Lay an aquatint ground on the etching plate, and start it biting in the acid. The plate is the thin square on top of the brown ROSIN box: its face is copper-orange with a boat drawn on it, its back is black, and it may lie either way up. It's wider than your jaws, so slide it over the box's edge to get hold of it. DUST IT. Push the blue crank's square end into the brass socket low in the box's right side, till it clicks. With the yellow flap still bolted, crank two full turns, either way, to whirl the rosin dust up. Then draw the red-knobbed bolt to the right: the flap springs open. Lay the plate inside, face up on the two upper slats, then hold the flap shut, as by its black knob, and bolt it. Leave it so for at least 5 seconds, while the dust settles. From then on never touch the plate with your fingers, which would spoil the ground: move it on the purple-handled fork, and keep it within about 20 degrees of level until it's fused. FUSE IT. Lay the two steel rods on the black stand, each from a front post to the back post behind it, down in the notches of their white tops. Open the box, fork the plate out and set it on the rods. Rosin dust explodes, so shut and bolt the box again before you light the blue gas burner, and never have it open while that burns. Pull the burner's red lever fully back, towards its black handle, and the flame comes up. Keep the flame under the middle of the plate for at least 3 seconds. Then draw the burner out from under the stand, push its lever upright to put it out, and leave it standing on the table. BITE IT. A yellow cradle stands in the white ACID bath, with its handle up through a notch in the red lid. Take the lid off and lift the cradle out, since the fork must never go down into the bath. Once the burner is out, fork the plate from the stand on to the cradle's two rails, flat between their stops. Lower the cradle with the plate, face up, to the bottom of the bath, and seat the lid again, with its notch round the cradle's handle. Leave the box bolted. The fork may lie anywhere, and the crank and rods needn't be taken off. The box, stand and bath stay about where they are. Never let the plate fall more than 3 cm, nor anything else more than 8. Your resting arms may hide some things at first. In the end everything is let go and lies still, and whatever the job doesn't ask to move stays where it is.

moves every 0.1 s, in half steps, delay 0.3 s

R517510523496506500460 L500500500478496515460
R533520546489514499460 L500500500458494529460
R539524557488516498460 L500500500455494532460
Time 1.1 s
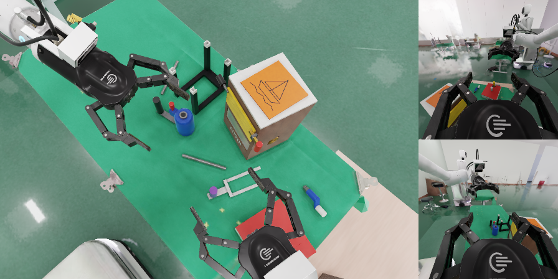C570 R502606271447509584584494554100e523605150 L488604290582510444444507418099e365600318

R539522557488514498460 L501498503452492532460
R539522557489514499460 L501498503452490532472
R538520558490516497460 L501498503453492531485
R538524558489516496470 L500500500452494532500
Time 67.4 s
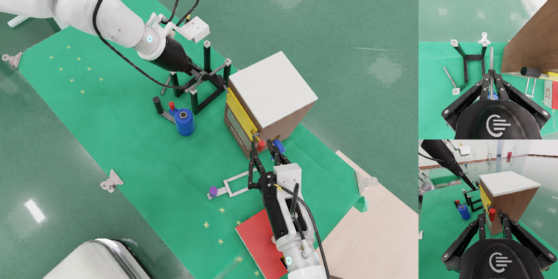C570 R532664306486533593599500515035e513624169 L500680364548584523562485423008e412554326

L508500514498494499492
L509500512
L508500514499494497492
L508500514499494497492
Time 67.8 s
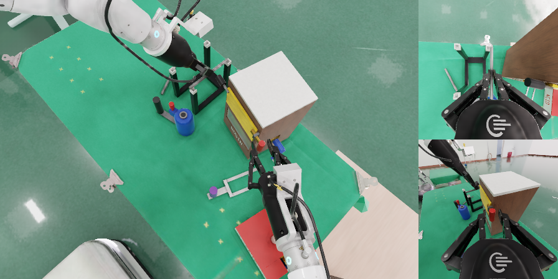C570 R532664306486533593599500515035e513624169 L502680367548585524565485426008e414556325

L507500508
L505500503
hold
hold
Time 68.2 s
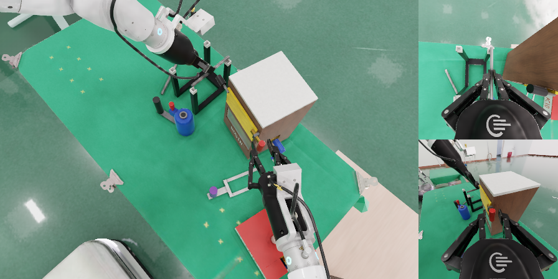C570 R532664306486533593599500515035e513624169 L503681370548584525567484427008e415558325

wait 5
L498508499
L497518498501498498492
L497522498
L495520497
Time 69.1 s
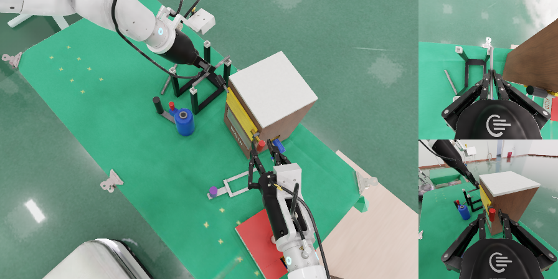C570 R532664306486533593599500515035e513624169 L503681370548584525567484427008e416559325

L498514499
L498512503
L499512502
L500510500
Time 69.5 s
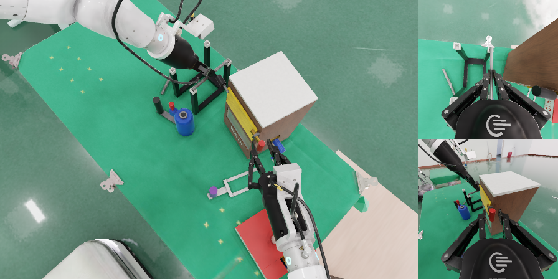C570 R532664306486533593599500515035e513624169 L503685369548584526567483428008e416560325

L502506501
hold
L500502500502500501516
L498502499502500501516
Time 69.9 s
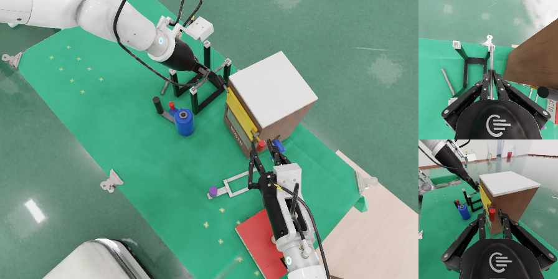C570 R532664306486533593599500515035e513624169 L503687369548584526567483428009e416562325

L498500499502502501513
hold
L484474496
L468448487
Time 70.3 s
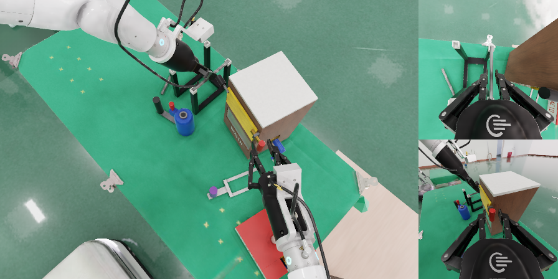C570 R532664306486533593599500515035e513624169 L503687369548584526567484428023e416560325

L452448491501496498500
L438466492502490501500
L444484494501490503500
L450490495497492505500
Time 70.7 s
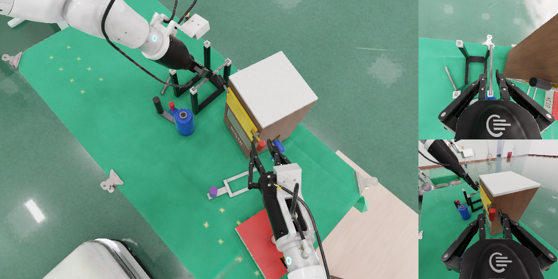C570 R532664306486533593599500515035e513624169 L498679367548583527568483429023e415552324

L438496495492488507500
L420502496489484507500
L444502498493488505500
L446510502493488505500
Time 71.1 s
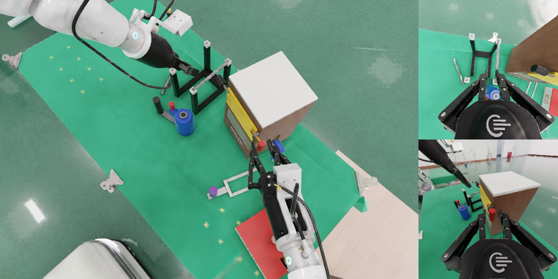C570 R532664306486533593599500515035e513624169 L486677366543586528574484435023e412543323

L437518501490484506500e466506511
L425524503489482507500
L451516502494490506500
L460530510498488503500
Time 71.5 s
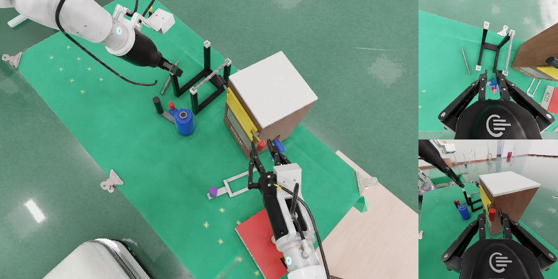C570 R532664306486533593599500515035e513624169 L474679366537589527581483444023e407541324

L458546518501484503500
L447560516500484504500
L469538510500492504500e506522506
L483540518504492500500
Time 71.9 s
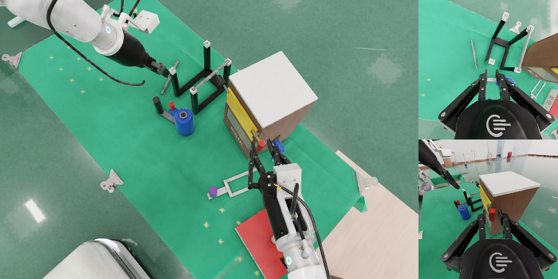C570 R532664306486533593599500515035e513624169 L464685368532590528587484453023e405543325

L491554527511492497500
L484568521512494500500
L490544517510492499500
L494534519509488496500
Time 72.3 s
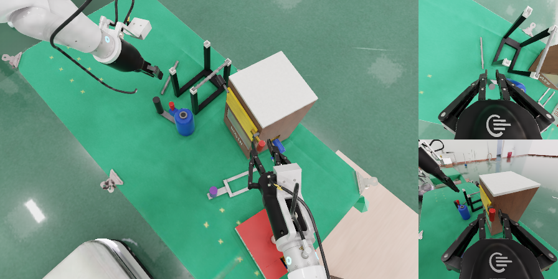C570 R532664306486533593599500515035e513624169 L459695372530590532590485459023e410549325

L495536518509486496500
L489538512505486498500
L494528510504492500500
L498520515505496498500
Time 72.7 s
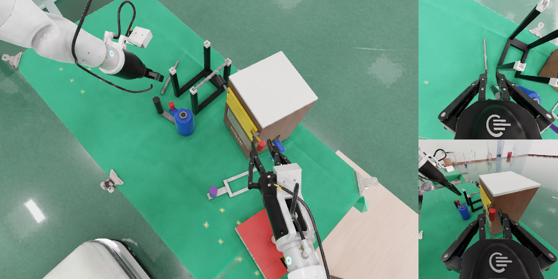C570 R532664306486533593599500515035e513624169 L459703376530587539591487460023e417557325

L497518510e487524507
L496516507e484520507
L494512510502492497500
L493514508
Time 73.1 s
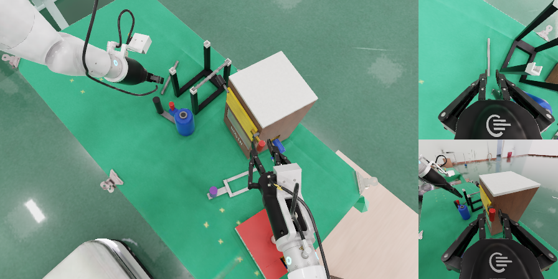C570 R532664306486533593599500515035e513624169 L459708377529586542591488461023e419563324

L495516504503496499500
L500508504
L501502503e488506505
L498500503e484502507
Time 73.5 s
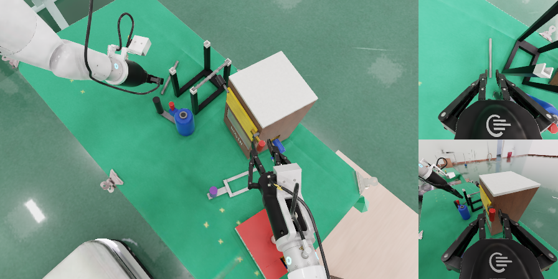C570 R532664306486533593599500515035e513624169 L458711379529585544592487464023e417567325

L494502503498494499500
L492502502
L496500502
hold
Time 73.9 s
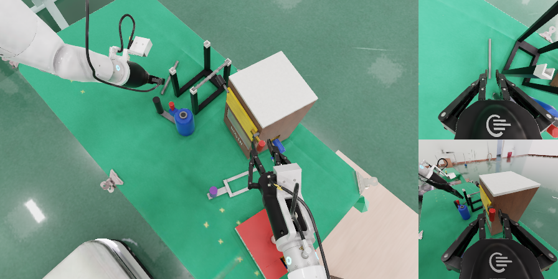C570 R532664306486533593599500515035e513624169 L458711379529585544593487464023e416568325

hold
L506522510499500497500
L513546517
L507554516499500497500
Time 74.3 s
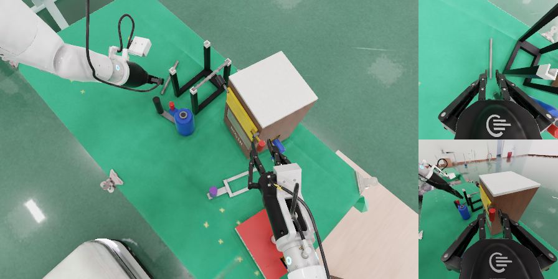C570 R532664306486533593599500515035e513624169 L458711379528585544593487465023e416570325

L510550510e482558499
L509536512
L504526509497494498500
L504518505
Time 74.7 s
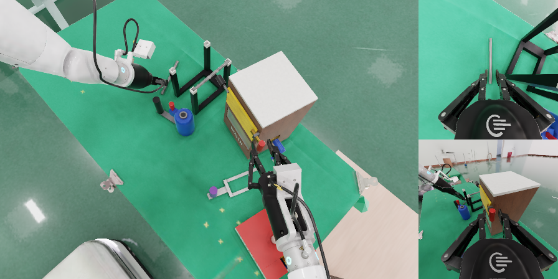C570 R532664306486533593599500515035e513624169 L461720383531584544592487462023e415578325

L504512500
L501508498498500499477
L501504498498500499477
L497502501500500500487
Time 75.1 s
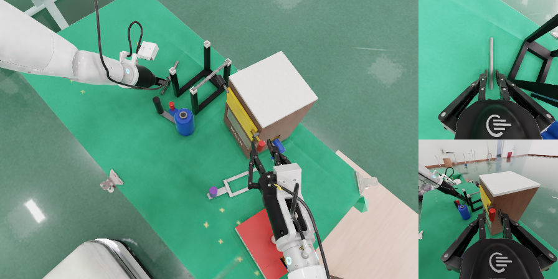C570 R532664306486533593599500515035e513624169 L462724385530584544592485465023e414583324

L497502501500500500493
L497502501500500500493
L498502499500500500493
L498486499
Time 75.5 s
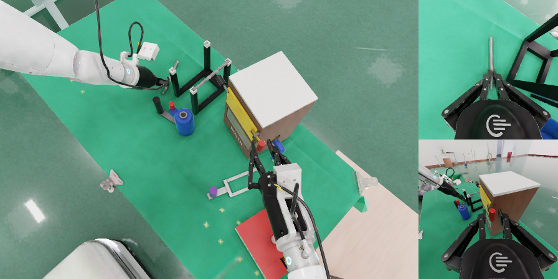C570 R532664306486533593599500515035e513624169 L462724385531584544592485465008e413584324

L498472499
L502436504500506500493
L503410506501512498493
L502394505501524498493
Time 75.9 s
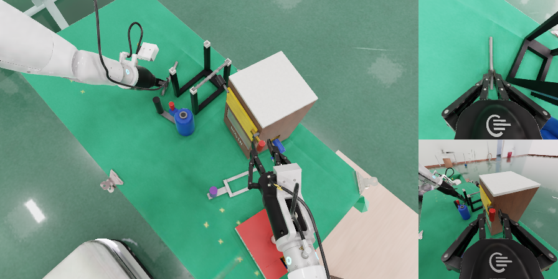C570 R532664306486533593599500515035e513624169 L462722384531585543592485464008e412580325

L494392499501534498493
L497388498501538498493
L500388496501538498493
L533400494499532497493
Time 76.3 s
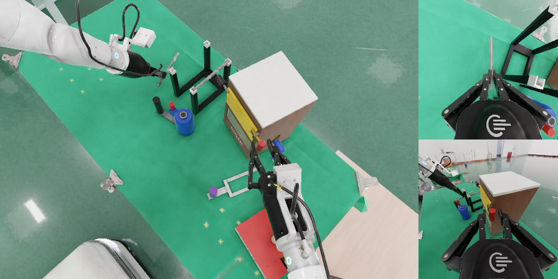C570 R532664306486533593599500515035e513624169 L461703383538585537584485449008e403565328

L560412495498528499493
L566446496501518498493
L555478497501506498493
L537498496
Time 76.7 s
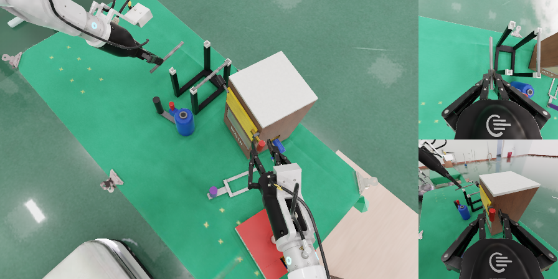C570 R532664306486533593599500515035e513624169 L466683382545585527570485430008e393555329

L532496500
L528496500
L522496498
L519496499
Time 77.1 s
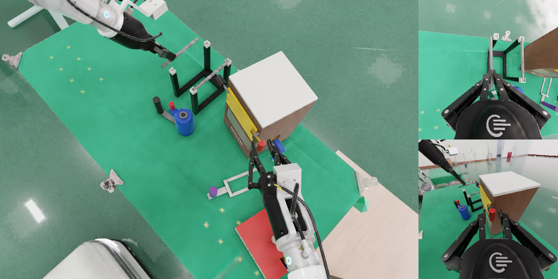C570 R532664306486533593599500515035e513624169 L475681382547585526568485428008e398553328

L518498501
L519498499
L519498499
L514496499
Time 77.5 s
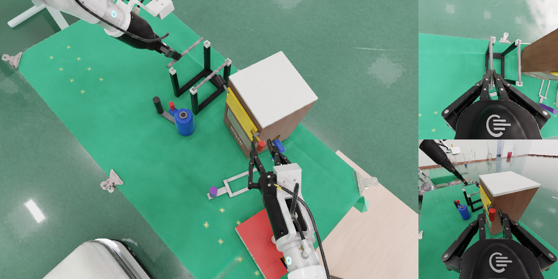C570 R532664306486533593599500515035e513624169 L478680381547585526567485428008e401553328

L507496499
L504496500
L504496500
L504496500
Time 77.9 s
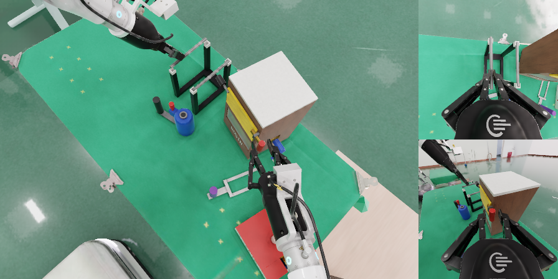C570 R532664306486533593599500515035e513624169 L480681381547585526567485428008e403554328

L503496502
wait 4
L502508501500504500493
L502518501
L496524500
L494522499500502500493
L497514501
L495514502
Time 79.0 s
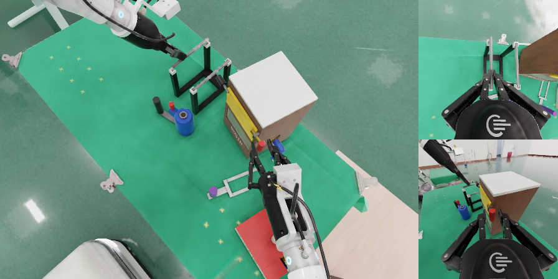C570 R532664306486533593599500515035e513624169 L481682381547585525566485426008e403556328

L496514502
L496514502
L496512500
L497506498
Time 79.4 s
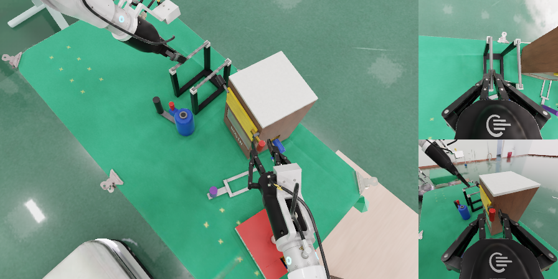C570 R532664306486533593599500515035e513624169 L481685382548584525565485426008e403559329

L498502499500498500517
L498502499500498500517
L497502498500500500514
L497502498
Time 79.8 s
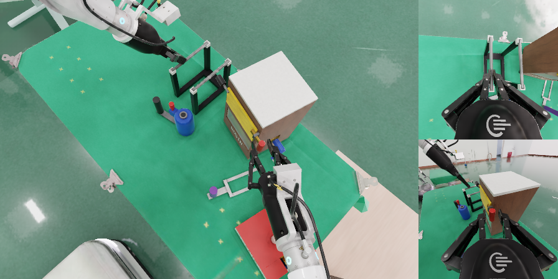C570 R532664306486533593599500515035e513624169 L481686382548584525566485426010e403560329

L484480491
L471454486
L470450472502506497500
L475462451503514495500
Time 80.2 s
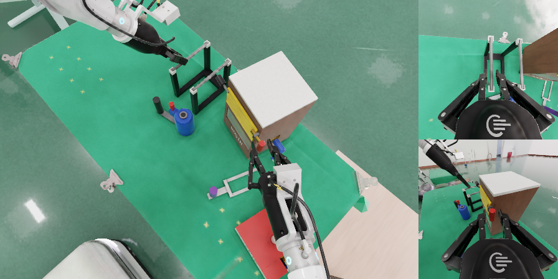C570 R532664306486533593599500515035e513624169 L480685380548584525566484426024e400557329

L480486461501510498500
L491494463503510495526
L497500443502518492526
L494506430500520491518
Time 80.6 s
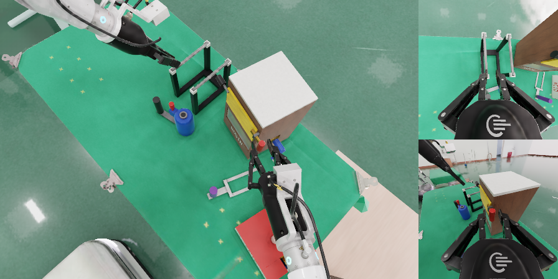C570 R532664306486533593599500515035e513624169 L475677373551583522561484422024e391550328

R500500500500500500464 L495504435499522490500
R500500500500500500464 L495506428496526491500
R500500500500500500476 L493504443495520493500
R502500501500500500483 L495506444496518491500
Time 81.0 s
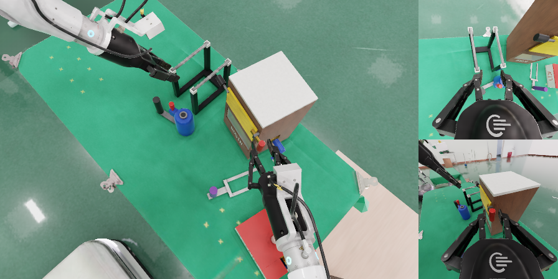C570 R532664306486533593599500515024e513624169 L475677360559579515547482413050e381553328

R502500501500500500483 L497508436498522487500
R502500501500500500483 L495510440497518489500
R504500498 L498512439500518488500
R506500494 L507512435503522486500
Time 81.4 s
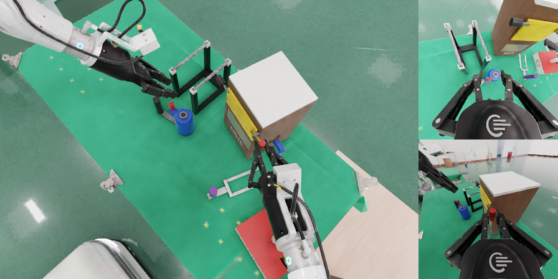C570 R532664306486533593599500515017e514624169 L475678347566575503529478407050e371562327

R504500493 L501516436500518488500
R505500491 L507520442501516489500
R508500491 L515526442504516489500
R506500490 L517530438504516489500
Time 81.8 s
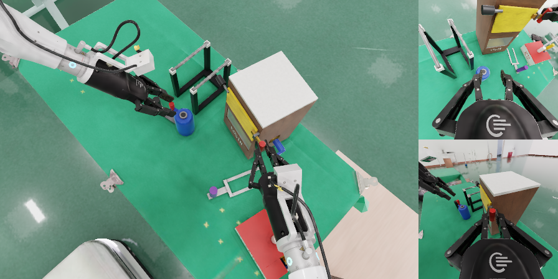C570 R532664306486533593599500515017e514624168 L476680334572569493513478403050e364571325

R505500491 L519530437506516490500
R507500492 L522532441508516491500
R508500491 L524534438509516492500
R506500490 L525534436509516492500
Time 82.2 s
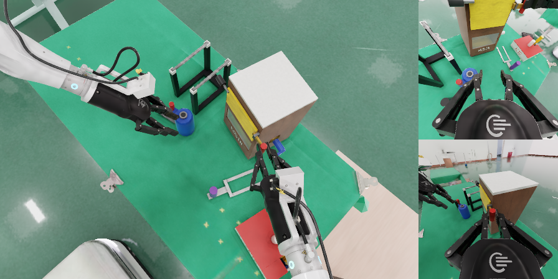C570 R533664304486533593599500515017e514624168 L479686323577563487498483402050e363581324

R506500490 L525534436508518493500
R507500492 L526534439508518493500
R506500494 L526534441507520492500
R502500497 L523536439505522491500
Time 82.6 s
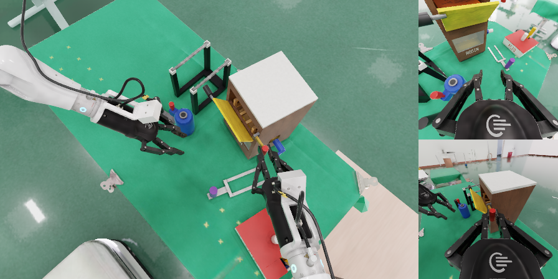C570 R534664303486533593599500515017e514624167 L484692310578560482484491402050e365590322

L522530446503520490500e526554483
L512518463500512496500
L510516471502510497500
L512516475502512497500
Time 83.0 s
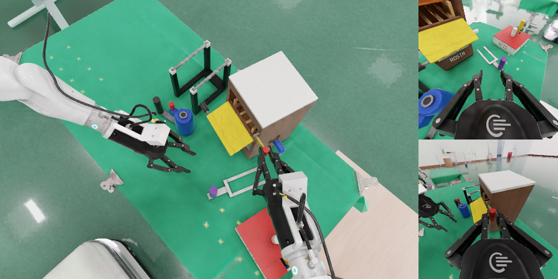C570 R534664302486533593599500515017e514624167 L489699299579555473470497405050e370599320

L511516469500510496500
L509510475502508497500
L506510481501506498500
L506510485501506498500
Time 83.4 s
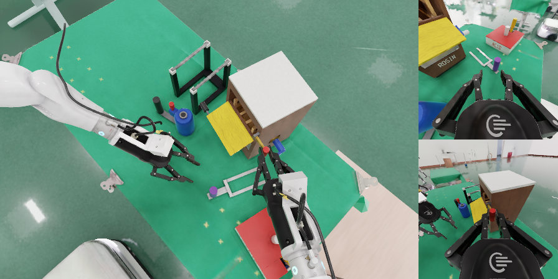C570 R534664302486533593599500515017e514624167 L492701294578554468463499407050e373605318

L505508487501506498500
L504508484501506498500
L503508486501506498500
L502508488
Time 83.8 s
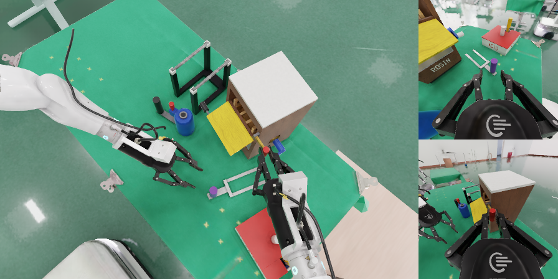C570 R534664302486533593599500515017e514624167 L493703290578553465459500409050e376607317

L501504494
L499502497
hold
hold
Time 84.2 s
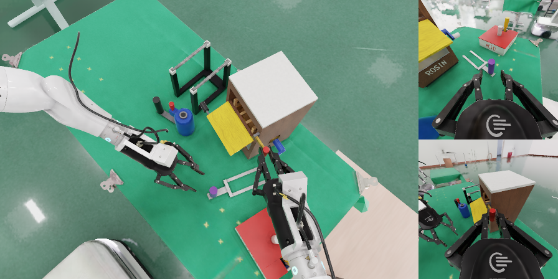C570 R534664302486533593599500515017e514624167 L493704288577552463457501410050e378609316

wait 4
L520516488
L542530478
L552532472501502498500
L549532475
L537524479
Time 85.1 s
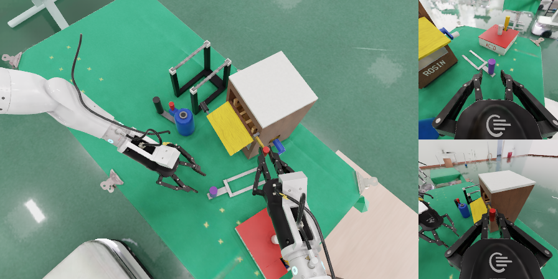C570 R534664302486533593599500515017e514624167 L497707287577552464457501410050e381611315

L527516481
L513510493500500500460
L503504499500500500460
L500500500500500500461
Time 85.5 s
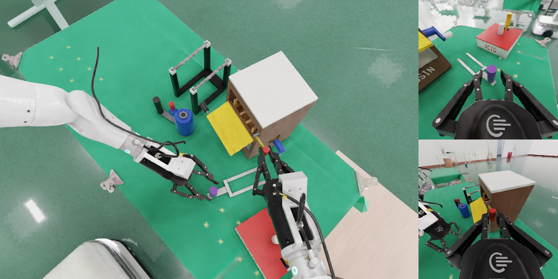C570 R534664302486533593599500515017e514624167 L505712283577552463456502410050e388616312

L500500500500500500477
L500500500500500500477
L500500500500500500477
L500490500
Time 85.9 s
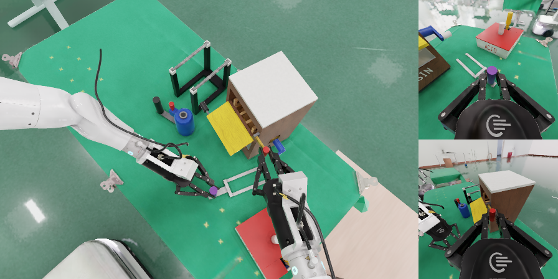C570 R534664302486533593599500515017e514624167 L505713282577552463456502410024e389617311

L500480500
L494452499
L487432499
L464418494
L447416488
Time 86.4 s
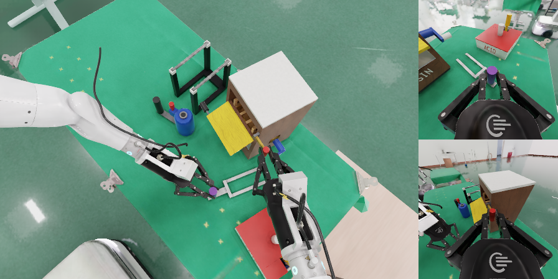C570 R534664302486533593599500515017e514624167 L505709281577552463456501410024e386613314

L434416490497506498490
L434416499494512494490
L435414509492510493490
L440408509491510492490
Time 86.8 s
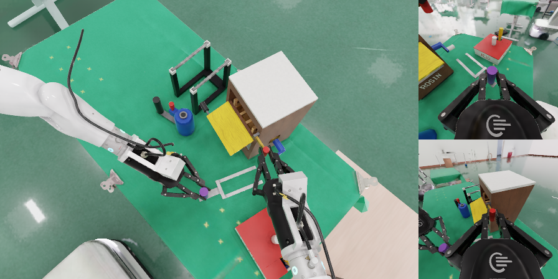C570 R534664302486533593599500515017e514624167 L495692278577551461454500411024e375601320

L447412532491504495490
L455418555495496497490
L476442571501488498490e456462493
L492462571504486500490e467474493
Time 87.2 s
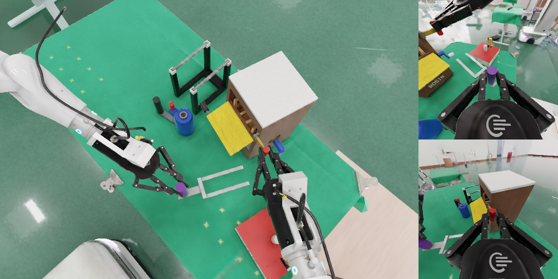C570 R534664302486533593599500515017e514624167 L482675280575546453448496414024e364591321

L496474560503490502490
L499484538503494502490
L505488535504494500490
L506492533503494502490
